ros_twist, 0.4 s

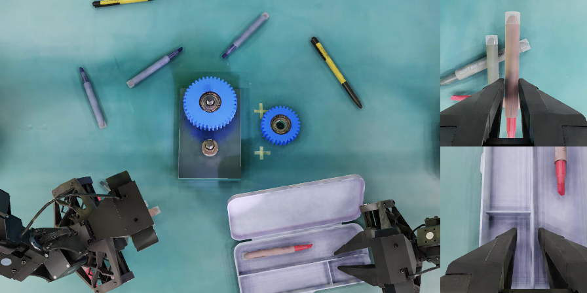R -174 -204 16, -13 67 -73, 98 19 -1, 16. L -125 134 63, 19 -34 -92, -90 -43 -3, 10. Camera -160 5 804, 21 -2 -98, 0 -100 2

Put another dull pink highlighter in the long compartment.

right_twist: {linear: {x: 0.001, y: 0.000, z: -0.001}, angular: {x: 0.00, y: 0.00, z: 0.00}}
right_gripper: {position: 0.016}
left_twist: {linear: {x: 0.000, y: 0.001, z: -0.006}, angular: {x: 0.00, y: 0.00, z: 0.00}}
left_gripper: {position: 0.000}
